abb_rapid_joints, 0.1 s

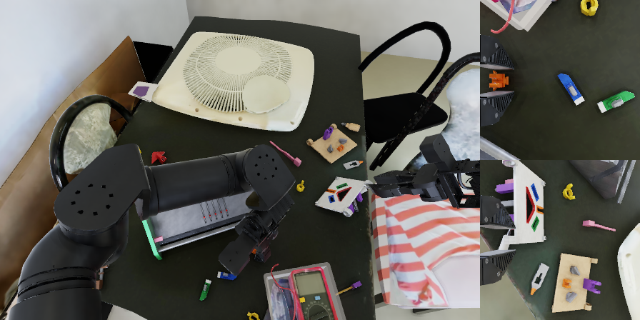R joints 13 -75 -11 -115 -56 48 26, 473 -357 85, 47 39 -79, 64 -77 0, 29. L joints -95 12 -110 -83 -31 -63 -54, 354 14 23, -1 0 -100, 77 64 0, 30. Camera 142 78 750, 57 -8 -82, -13 -99 0
T_ROB_R: MoveAbsJ [12.7,-74.8,-10.9,-115.1,-56.1,47.9,26.4], vmax, fine, tool0;
T_ROB_R: g_MoveTo 28.7;
T_ROB_L: MoveAbsJ [-94.9,11.9,-109.8,-83.5,-31.2,-62.6,-53.7], vmax, fine, tool0;
T_ROB_L: g_MoveTo 29.9;

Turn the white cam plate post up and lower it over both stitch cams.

T_ROB_R: MoveAbsJ [8.4,-74.9,-5.8,-114.0,-56.0,47.1,25.7], vmax, fine, tool0;
T_ROB_R: g_MoveTo 29.9;
T_ROB_L: g_MoveTo 30.3;
